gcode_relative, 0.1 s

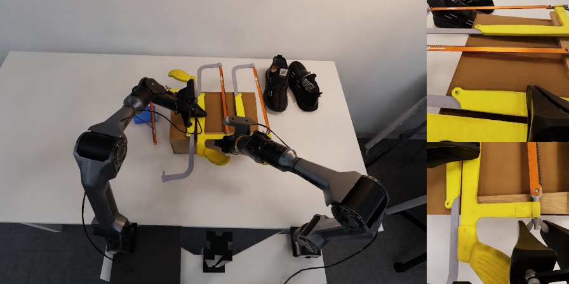R 283 -42 132, 45 28 -85, 6 -96 -28, 25. L 393 47 148, 9 -74 -66, -99 -12 0, 0. Camera -105 16 886, 46 -1 -89, 2 -100 2

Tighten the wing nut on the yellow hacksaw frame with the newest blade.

T1 G91 G1 X0.0 Y0.0 Z0.0 A0.0 B0.0 C0.0 S16.3
